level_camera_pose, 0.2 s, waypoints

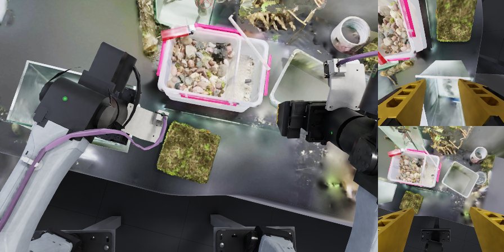R 260 550 141, -2 87 49, 100 0 3, 93. L -86 665 152, 19 97 15, -27 20 -94, 53. Camera 863, 6 98 20, 100 -6 0
R565637285498587549600500503093 L479666288519597515473520406053

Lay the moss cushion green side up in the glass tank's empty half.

L486670286513598513475516405076
